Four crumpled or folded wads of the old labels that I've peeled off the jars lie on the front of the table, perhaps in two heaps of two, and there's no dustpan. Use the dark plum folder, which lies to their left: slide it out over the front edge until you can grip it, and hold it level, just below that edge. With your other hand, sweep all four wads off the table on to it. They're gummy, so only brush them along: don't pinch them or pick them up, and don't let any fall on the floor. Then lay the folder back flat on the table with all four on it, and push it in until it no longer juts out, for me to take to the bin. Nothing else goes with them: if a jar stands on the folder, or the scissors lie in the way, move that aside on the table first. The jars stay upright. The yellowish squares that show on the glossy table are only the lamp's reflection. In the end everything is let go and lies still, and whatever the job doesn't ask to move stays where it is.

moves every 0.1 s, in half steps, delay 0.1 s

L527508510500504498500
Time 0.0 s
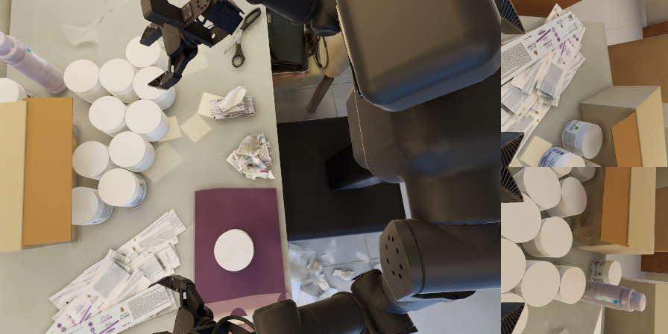C580 R435670341420557481477500597108e551663375 L446672203420558515518500598109e568661207

L554516523498510494500
L564520526498510494500
L564520524498510494500
L568522528500512494500
L566520526498510494500
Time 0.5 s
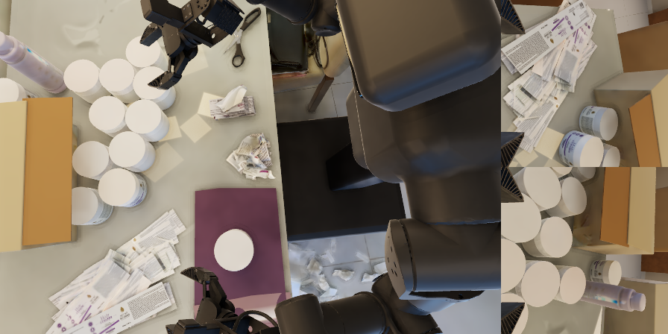C580 R435670341420557481477500597108e551663375 L458676208424562520526501597109e579659207

L566520524497510492500
L568520526497512492500
L564518524498510494500
L566520526498510494500
L568522526497510492500
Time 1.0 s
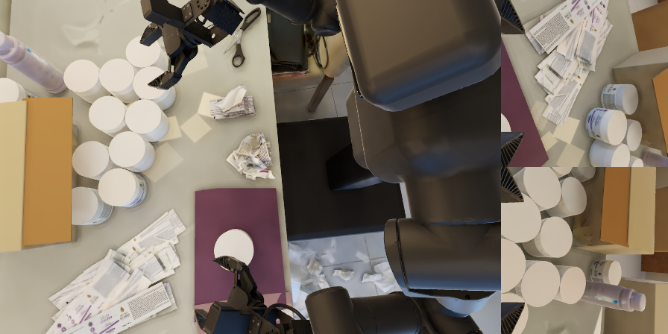C580 R435670341420557481477500597108e551663375 L473680214429566525534501594109e593655207

L566522524497510492500
L564524524500510494500
L564530524500508494500
L559532520498506494500
L539520513
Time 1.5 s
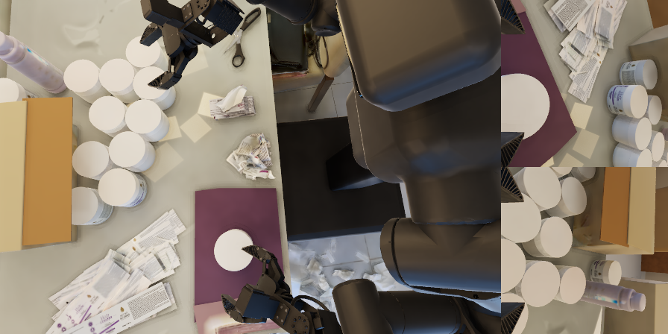C580 R435670341420557481477500597108e551663375 L489686221435570530543500590109e610646210

L527522510
L521524509e526474502
L523528509e524474500
L522524507
L516520507
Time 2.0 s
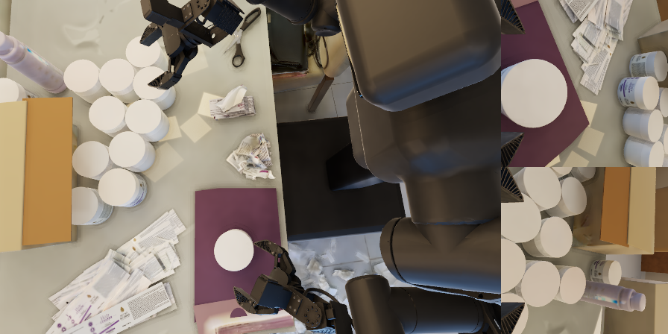C580 R435670341420557481477500597108e551663375 L495691223436570531544501590109e618640213

L514516505
L512514503
L510514503e508488493
L510514503500502498500e505486490
L510512505
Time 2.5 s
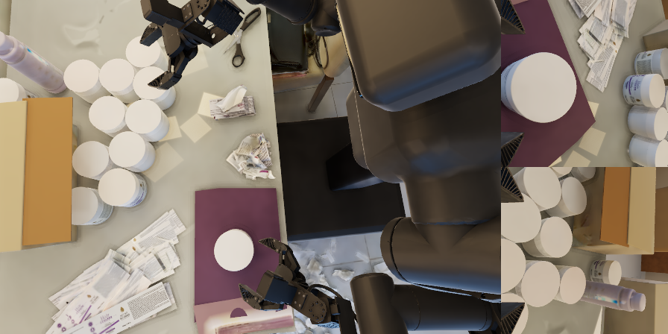C580 R435670341420557481477500597108e551663375 L498695224436570531544501590109e621637214

L506506502
L502504500
hold
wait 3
L490520505
L481540511
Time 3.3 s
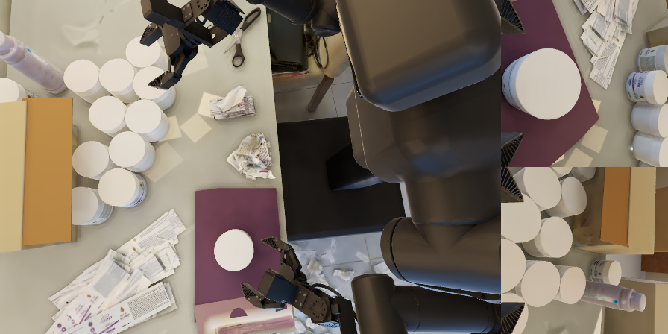C580 R435670341420557481477500597108e551663375 L499696224437571531545500590109e621636213

L477552516
L477550516
L467534518
L457518523
L459504521
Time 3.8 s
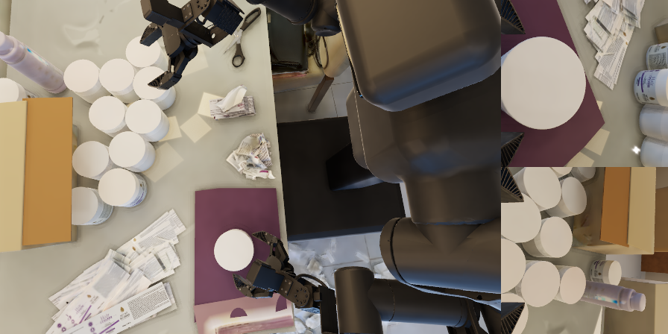C580 R435670341420557481477500597108e551663375 L493707228437571531544500590109e615643211

L467500518
L471498514
L471498514
L480500507500500500472
L492500503500500500472
